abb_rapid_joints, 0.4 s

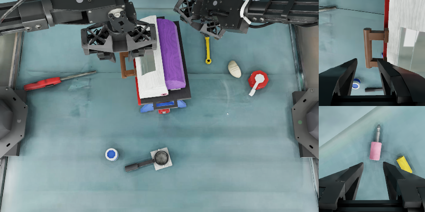R joints -32 23 12 -28 45 107, 304 -109 42, 41 2 -91, -49 -84 -24, 27. L joints 17 10 -1 1 83 -79, 125 91 185, 1 6 -100, 12 -99 -6, 28. Camera -155 2 783, 26 0 -97, 1 -100 0
T_ROB_R: MoveAbsJ [-32.3,23.4,11.6,-27.6,44.5,107.0], vmax, fine, tool0;
T_ROB_R: g_MoveTo 26.9;
T_ROB_L: MoveAbsJ [17.4,10.0,-1.5,0.5,83.2,-79.4], vmax, fine, tool0;
T_ROB_L: g_MoveTo 28.3;

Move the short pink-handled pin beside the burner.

T_ROB_R: MoveAbsJ [-33.7,25.3,11.6,-28.3,42.8,107.2], vmax, fine, tool0;
T_ROB_R: g_MoveTo 26.1;
T_ROB_L: g_MoveTo 30.0;
